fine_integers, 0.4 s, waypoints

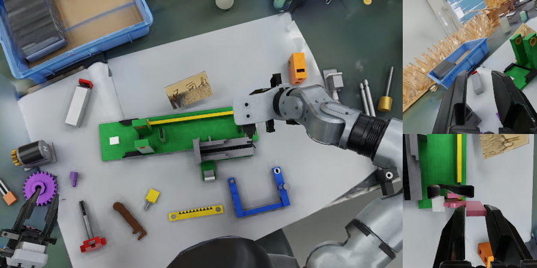R 309 -155 100, 35 29 -89, 93 -15 32, 19. L 241 262 164, 80 -60 0, -52 -68 -51, 26. Camera 155 4 824, 17 -5 -98, -30 -95 0
30873,-15482,10032,22505,20288,7287,1937,24071,26208,16361,17998,-12136,21597,2578

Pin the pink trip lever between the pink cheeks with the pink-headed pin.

30915,-15448,10053,22489,20269,7312,0,24516,27263,16119,19542,-7319,22605,2626
